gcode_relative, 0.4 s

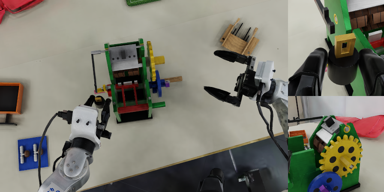R 317 -175 207, 55 83 11, 83 -55 -1, 81. L 332 87 160, 82 -44 -36, -48 -88 -2, 24. Camera 149 32 835, 24 -7 -97, -27 -96 0

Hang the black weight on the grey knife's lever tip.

T1 G91 G1 X0.0 Y0.0 Z0.0 A0.0 B0.0 C0.0 S81.2
T2 G91 G1 X2.1 Y-0.2 Z0.5 A0.2 B0.1 C-1.0 S0.0
